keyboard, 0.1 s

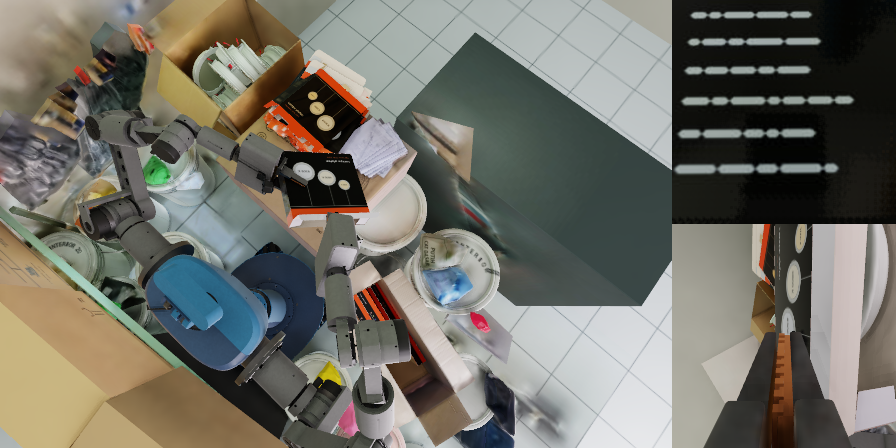R -6 727 177, -8 58 81, -25 77 -58, 0. L -81 818 274, 88 19 -44, -34 89 -30, 41. Camera 1113, 1 98 22, 100 -1 0

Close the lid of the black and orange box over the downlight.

R> a2 f6 s2 L> x13
